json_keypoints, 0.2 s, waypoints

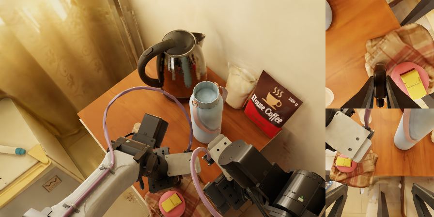R 190 -72 185, 47 32 -83, 56 -83 0, 89. L 233 49 78, 1 -33 -94, -100 -3 0, 15. Camera 5 -3 862, 48 6 -87, -11 -98 -13
{"right": {"points": [134.2, -110.4, 283.6, 159.7, -27.3, 184.6, 220.7, -117.4, 184.4]}, "left": {"points": [231.7, 88.3, 191.0, 215.3, 48.3, 77.7, 250.4, 49.4, 77.7]}}

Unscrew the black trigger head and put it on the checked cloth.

{"right": {"points": [134.2, -110.4, 283.6, 159.4, -27.0, 184.6, 220.9, -117.7, 184.4]}, "left": {"points": [226.9, 87.7, 191.5, 216.2, 44.2, 79.7, 236.2, 44.6, 79.4]}}
